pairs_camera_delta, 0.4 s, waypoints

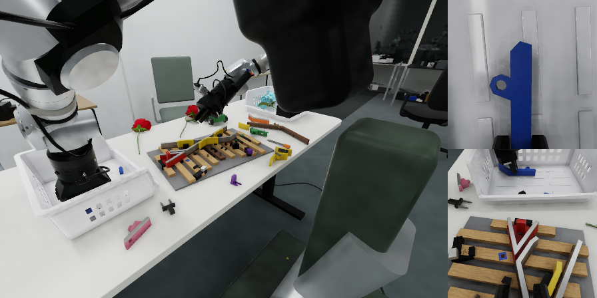R -99 -120 838, -62 72 -31, -72 -35 60, 20. L -390 141 600, -19 75 63, 73 -32 60, 19. Camera 447, 0 -88 -48

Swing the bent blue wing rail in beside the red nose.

R: position x=+0 y=+0 z=+0 rotation rx=+0.0 ry=+0.1 rz=+0.0 | L: position x=+1 y=-1 z=+1 rotation rx=+0.1 ry=+0.1 rz=+0.0 grip=-16
